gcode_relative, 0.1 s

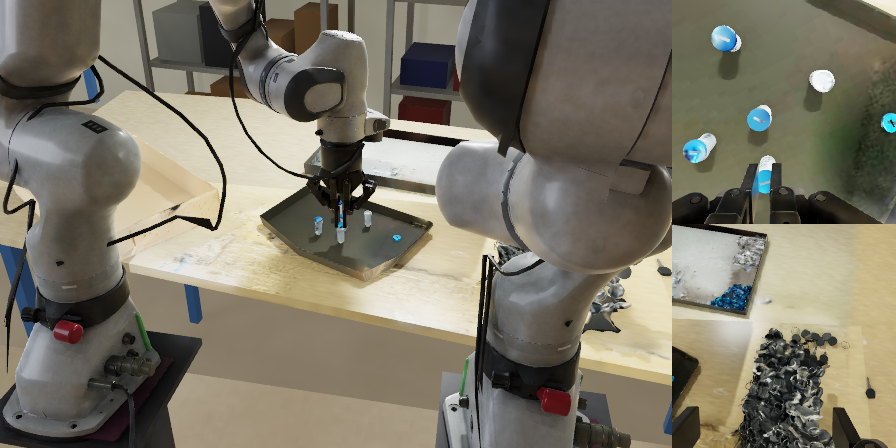R 355 -352 400, 49 -1 -87, 3 -100 3, 88. L 406 16 52, 0 0 -100, -1 -100 0, 12. Camera -644 -195 684, 84 18 -51, 20 -98 0

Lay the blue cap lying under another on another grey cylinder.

T2 G91 G1 X-0.1 Y0.1 Z-0.7 A0.0 B0.0 C0.0 S0.2
